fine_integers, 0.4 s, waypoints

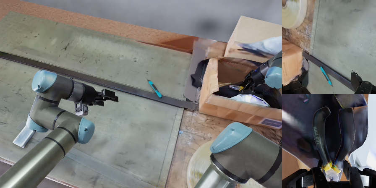R 804 -359 158, 2 25 -97, -100 6 0, 43. L 468 233 274, 38 -49 -78, -17 80 -58, 81. Camera 91 -27 1024, 51 16 -84, 30 -95 0
80430,-35941,15804,-20138,21475,2557,4289,46765,23264,27415,-4005,26702,-8227,8122

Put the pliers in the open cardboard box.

80436,-35943,15275,-20142,21472,2538,245,46739,23243,27401,-4022,26712,-8222,8082
